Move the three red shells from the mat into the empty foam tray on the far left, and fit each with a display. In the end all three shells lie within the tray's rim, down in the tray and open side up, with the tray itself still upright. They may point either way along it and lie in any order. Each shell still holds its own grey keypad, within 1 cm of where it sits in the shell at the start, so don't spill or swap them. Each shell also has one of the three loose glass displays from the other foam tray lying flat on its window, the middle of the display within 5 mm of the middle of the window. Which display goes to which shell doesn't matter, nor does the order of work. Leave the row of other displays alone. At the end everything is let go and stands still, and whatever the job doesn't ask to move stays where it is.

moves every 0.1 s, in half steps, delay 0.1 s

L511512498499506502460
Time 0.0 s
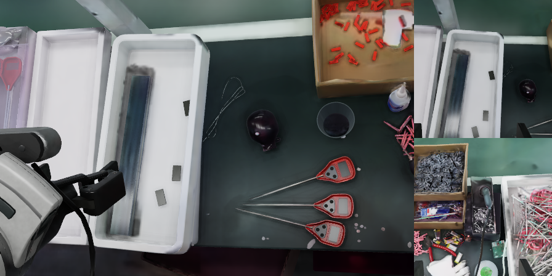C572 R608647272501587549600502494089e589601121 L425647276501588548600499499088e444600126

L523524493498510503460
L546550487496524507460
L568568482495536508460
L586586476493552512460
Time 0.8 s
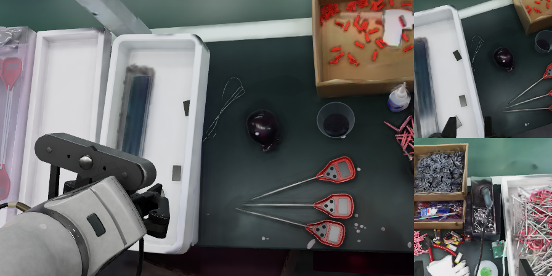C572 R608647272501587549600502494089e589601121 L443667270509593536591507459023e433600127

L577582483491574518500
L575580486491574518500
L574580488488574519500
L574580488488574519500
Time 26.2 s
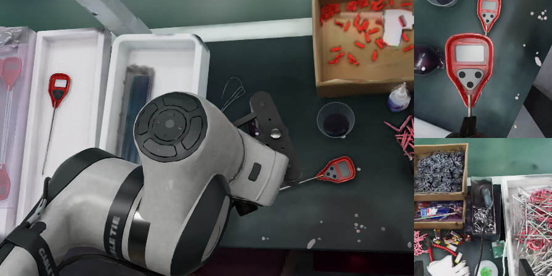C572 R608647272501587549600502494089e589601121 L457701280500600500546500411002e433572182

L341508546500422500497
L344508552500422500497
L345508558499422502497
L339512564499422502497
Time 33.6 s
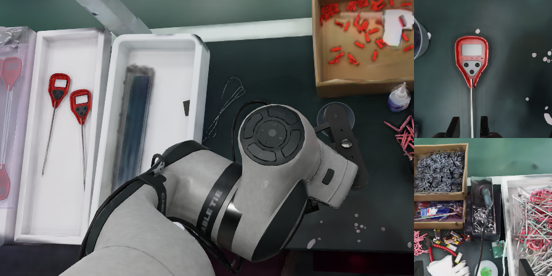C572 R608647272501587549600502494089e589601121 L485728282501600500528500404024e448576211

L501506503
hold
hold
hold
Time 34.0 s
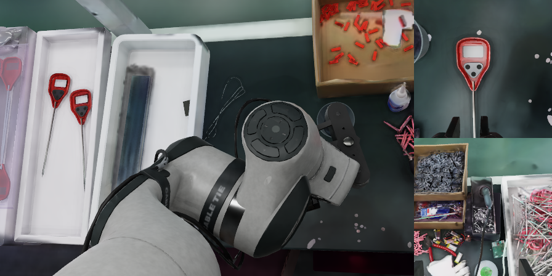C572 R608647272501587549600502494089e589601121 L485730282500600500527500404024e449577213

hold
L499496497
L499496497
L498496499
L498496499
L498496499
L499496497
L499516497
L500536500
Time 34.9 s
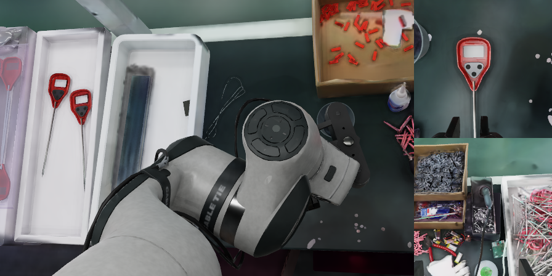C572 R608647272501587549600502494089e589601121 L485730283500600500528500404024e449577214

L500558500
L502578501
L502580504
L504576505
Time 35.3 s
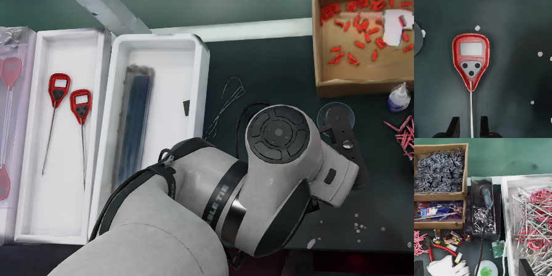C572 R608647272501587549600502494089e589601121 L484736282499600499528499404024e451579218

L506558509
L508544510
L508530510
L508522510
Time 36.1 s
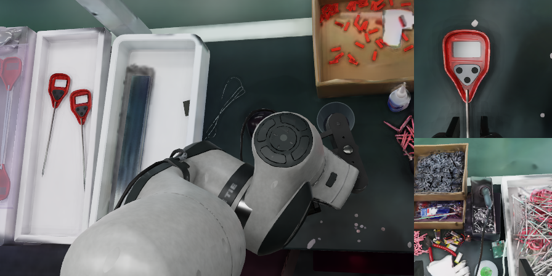C572 R608647272501587549600502494089e589601121 L484743282499600498528499404024e454583225

L504510505
L503508502
L502506501
hold
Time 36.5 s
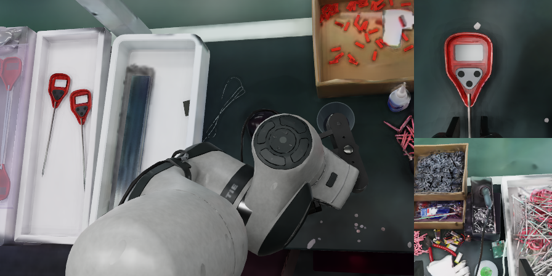C572 R608647272501587549600502494089e589601121 L485745282500600500528500404024e455584226

hold
hold
hold
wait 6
L498496499500500500485
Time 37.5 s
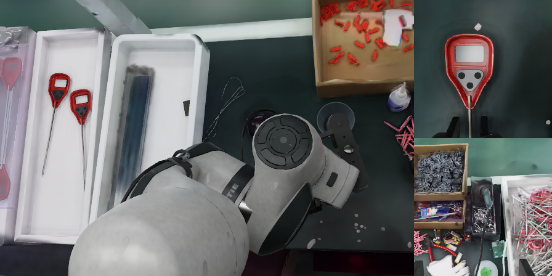C572 R608647272501587549600502494089e589601121 L485745283500600500528500404024e455584226

L498496499500500500485
L498498499500500500485
L498498499500500500494
L498498499500500500495
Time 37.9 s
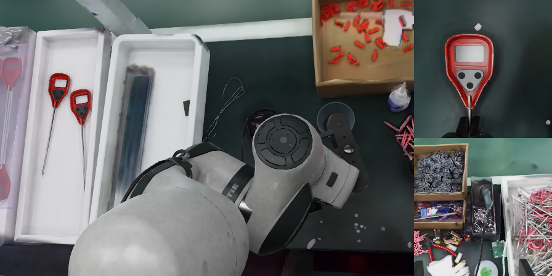C572 R608647272501587549600502494089e589601121 L485745283500600500528500404005e455584226

hold
hold
hold
hold
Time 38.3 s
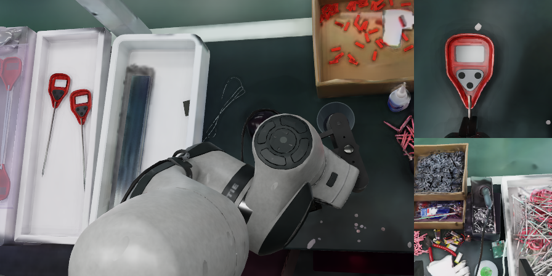C572 R608647272501587549600502494089e589601121 L485745283500600500528500404004e455584226

hold
L498498499500500500490
L498498499
L498482499
L499468497
L499440497
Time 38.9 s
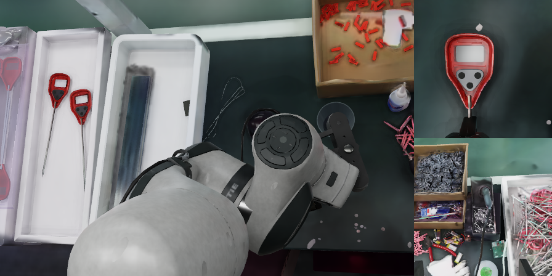C572 R608647272501587549600502494089e589601121 L485744283500600501528500404002e454583225

L497418493
L496416491
L499422487
L498448485
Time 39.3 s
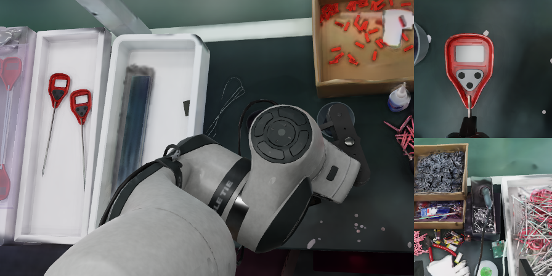C572 R608647272501587549600502494089e589601121 L485734285500600502528502404002e451580218

L497474482
L499492483
L501502484
L501504487
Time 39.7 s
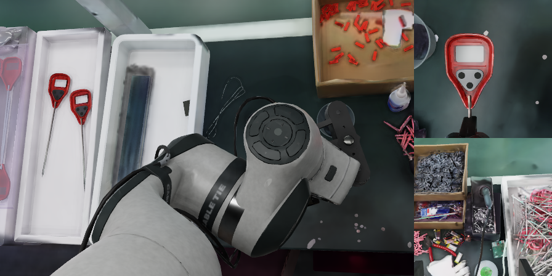C572 R608647272501587549600502494089e589601121 L485730284499600502528502404002e449577213

L502502489
L503500492
hold
hold
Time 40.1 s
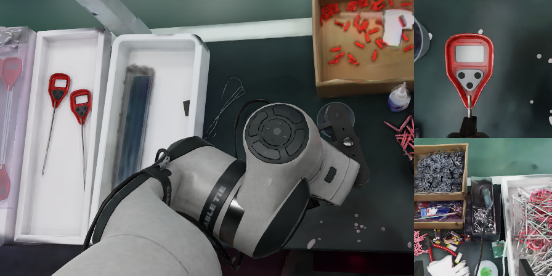C572 R608647272501587549600502494089e589601121 L485730282500600500528500404002e449577213

hold
hold
hold
hold
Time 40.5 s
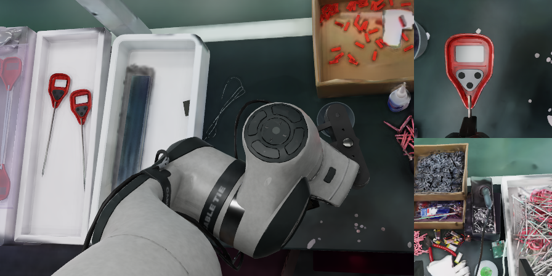C572 R608647272501587549600502494089e589601121 L485730282500600500528500404002e449577213

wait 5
L500482500
L500464500500498500497
L492424502500492500497
L485392502502486501497
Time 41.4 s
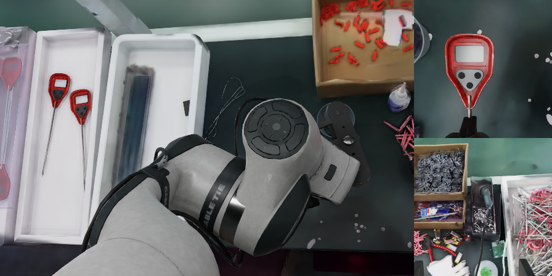C572 R608647272501587549600502494089e589601121 L485728283500600499529499404002e448576211

L448366503503476499497
L413354502503468499497
L369382502503458499497
L336414500504454500497
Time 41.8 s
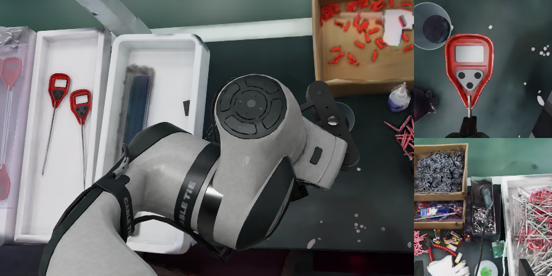C572 R608647272501587549600502494089e589601121 L476708285500600498540499408002e441573196

L318458496504448500497
L310488493502446501497
L307504494501446503497
L308508497502444504497
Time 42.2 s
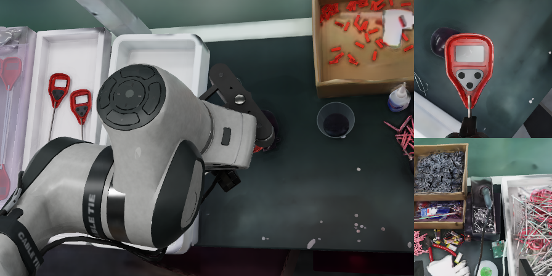C572 R608647272501587549600502494089e589601121 L449701285502600499562498422002e436572185

L310508500501444506497
L311506503501444506497
L311506506501444506497
L310506512501444506497
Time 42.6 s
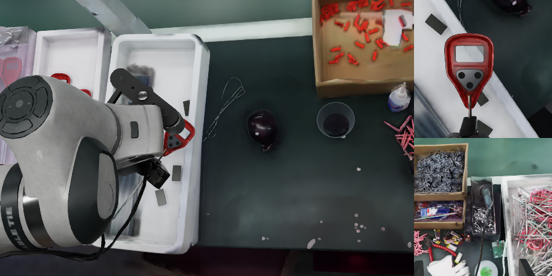C572 R608647272501587549600502494089e589601121 L425701285503600500579497439002e434572184

L307508517500446507497
L304512522497448508497
L302516524496452507497
L304518525495456508497
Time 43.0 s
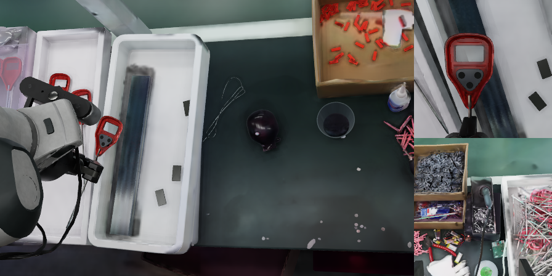C572 R608647272501587549600502494089e589601121 L394700285503600502593498464002e431573189

L330538522493464507497
L357558520494470506497
L410578519495480504497
L446588518495486504497
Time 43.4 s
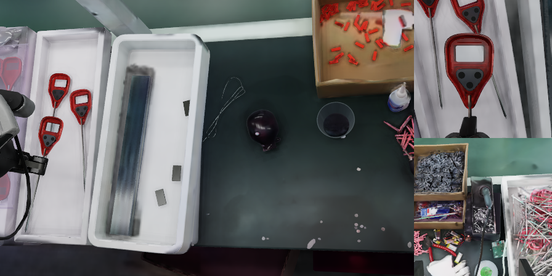C572 R608647272501587549600502494089e589601121 L374703286502600501598498480002e427574199

L472588518497492505497
L485582516500496504497
L489574517501498506497
L493566515503500507497
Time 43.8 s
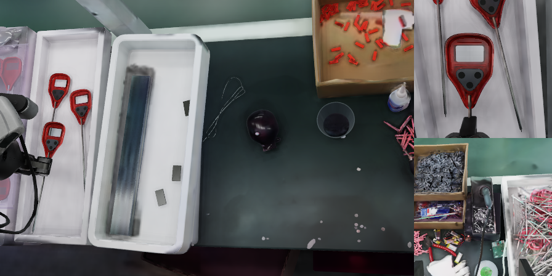C572 R608647272501587549600502494089e589601121 L372713286503600499599497483002e425576208

L494556513503500507497
L494548510503500507497
L493538507503500507497
L491530506504500505497
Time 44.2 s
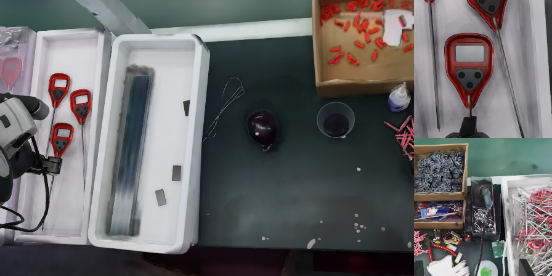C572 R608647272501587549600502494089e589601121 L373719287502600498599497484002e424577213

L491524506504500505497
L491520506504500505497
L490518505503500507497
L490518505503500507497
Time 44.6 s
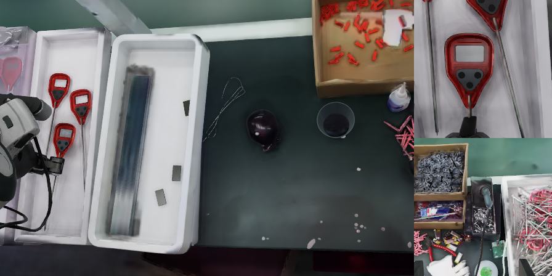C572 R608647272501587549600502494089e589601121 L373720287503600499599497484002e424578214

L491518504503500507497
L493516503
L494512501
L496506502
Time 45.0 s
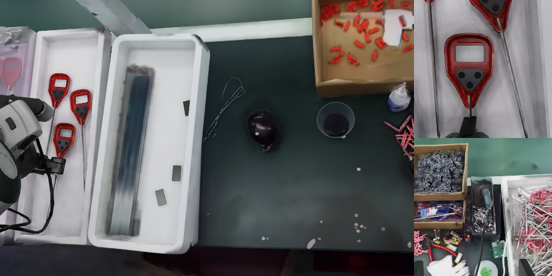C572 R608647272501587549600502494089e589601121 L372722288500600500599500483002e424578215

hold
hold
hold
hold
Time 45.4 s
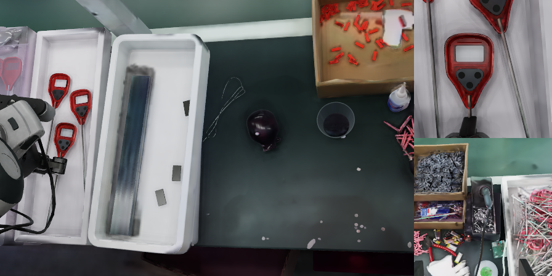C572 R608647272501587549600502494089e589601121 L372722288500600500599500483002e424578216

hold
L498498499500500500514
L498498499500500500509
L500498500500500500508
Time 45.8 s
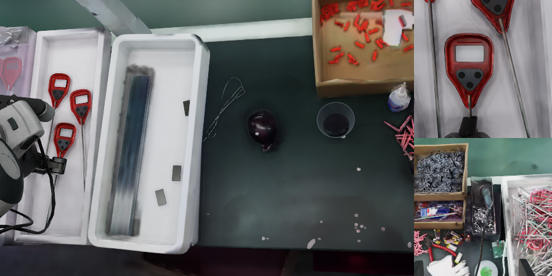C572 R608647272501587549600502494089e589601121 L372722288500600500599500483012e424578216

hold
L501484498
L501468498
L501434498500488500500
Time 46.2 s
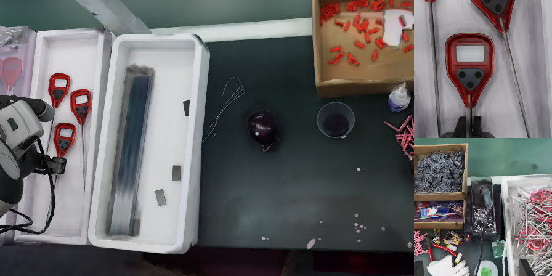C572 R608647272501587549600502494089e589601121 L372722288500600500599500483012e424578215

L503402499498478499500
L527380505499458497532
L550368510499442497532
L581400518499432497529
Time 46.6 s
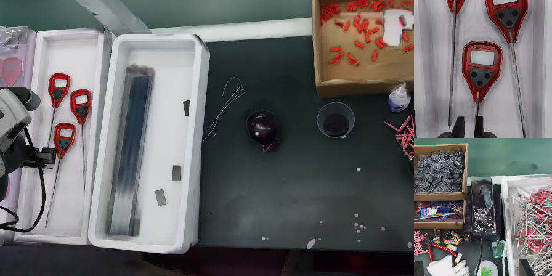C572 R608647272501587549600502494089e589601121 L372710291498600501600502501024e426576209

L601436524498428496520
L610472527498426496511
L610496525495424497500
L605506521495424497500
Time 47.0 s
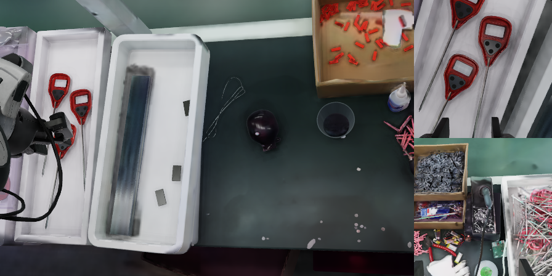C572 R608647272501587549600502494089e589601121 L387702297499600502593500538044e429574202

L599506523495424497500
L595506525497422498500
L596508528498422496500
L598510532498422496500
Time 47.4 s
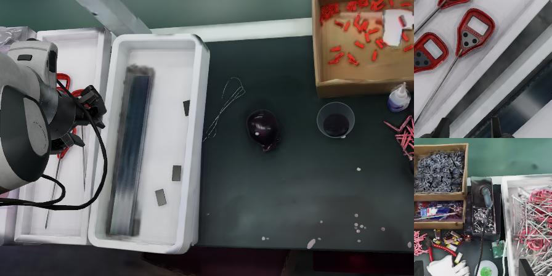C572 R608647272501587549600502494089e589601121 L400703301499600501574500567044e431574204

L600512537498422496500
L609512545499422497500
L615512554499422497500
L613512557501430498500
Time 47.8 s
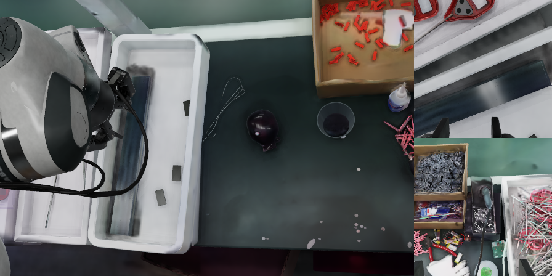C572 R608647272501587549600502494089e589601121 L415705305499600500543501590044e433574206

L608512557502440497500
L585510549500456496500
L564508541500470496500
L537506531500482496500
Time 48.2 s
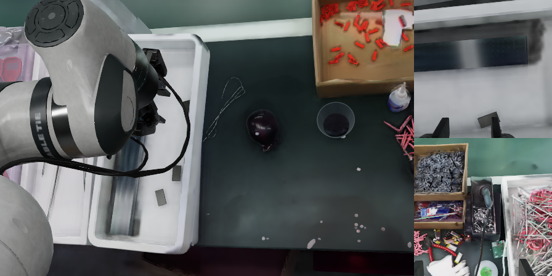C572 R608647272501587549600502494089e589601121 L431707311498600500515500599044e436576211

L519502522500490496500
L509500515500494496500
L507498511
L506498509
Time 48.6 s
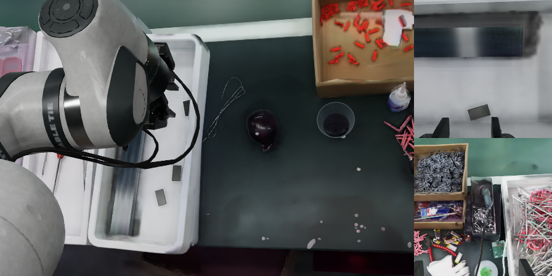C572 R608647272501587549600502494089e589601121 L433707313499600500512501599044e437576213

L506498509
L505498508
L503500507
hold
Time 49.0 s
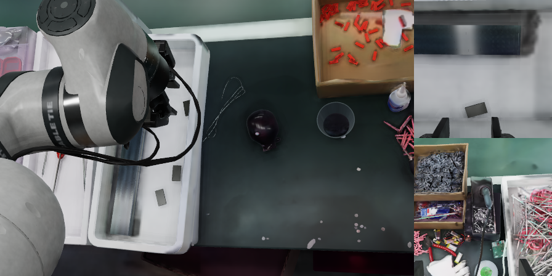C572 R608647272501587549600502494089e589601121 L433707314500600500510500599044e437576213

hold
hold
hold
hold
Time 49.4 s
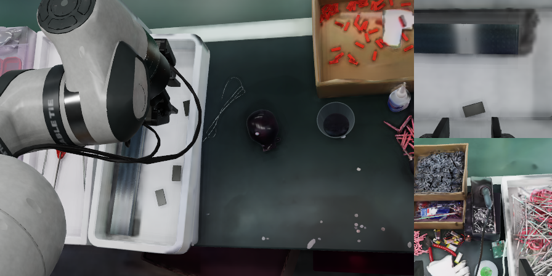C572 R608647272501587549600502494089e589601121 L433707314500600500510500600044e437577214

hold
hold
hold
hold
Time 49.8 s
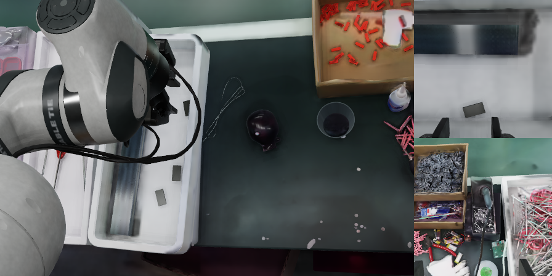C572 R608647272501587549600502494089e589601121 L433707314500600500510500599044e437577214

hold
L501512498
L501528498
L501550498
L502568501
L501572503
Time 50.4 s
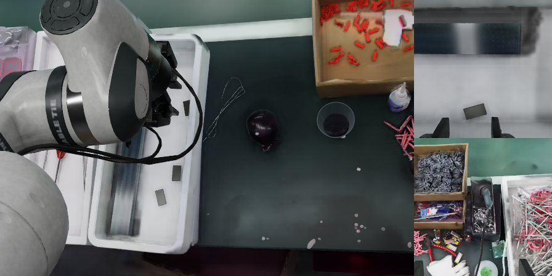C572 R608647272501587549600502494089e589601121 L433711314501600499511501599044e437578217

L500570500
L500554500
L500542500
L500528500
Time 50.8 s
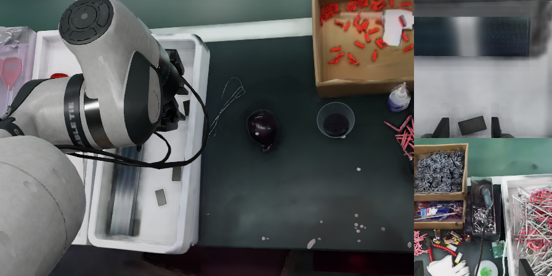C572 R608647272501587549600502494089e589601121 L434720314500600498511502599044e437580222

L500520500
L500514500
L500510500
L500508500
